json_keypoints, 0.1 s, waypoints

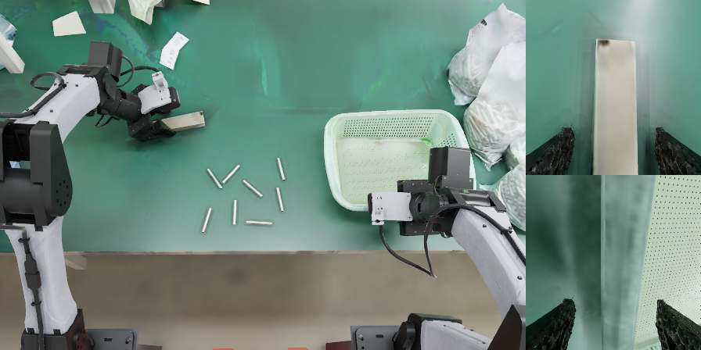R 268 -327 47, 32 1 -95, 95 3 32, 60. L 480 179 22, 14 -61 -78, -97 -24 2, 60. Camera -4 6 853, 39 -5 -92, -1 -100 4
{"right": {"points": [229.2, -327.7, 160.4, 230.0, -328.1, 33.9, 306.1, -325.3, 59.9]}, "left": {"points": [463.3, 253.1, 115.7, 440.5, 169.9, 23.2, 518.6, 189.1, 21.5]}}

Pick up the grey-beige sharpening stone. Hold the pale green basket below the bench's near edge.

{"right": {"points": [230.6, -328.3, 162.8, 232.9, -328.9, 36.4, 308.2, -326.2, 63.0]}, "left": {"points": [462.8, 253.9, 117.8, 440.7, 169.9, 25.8, 518.4, 189.1, 24.4]}}
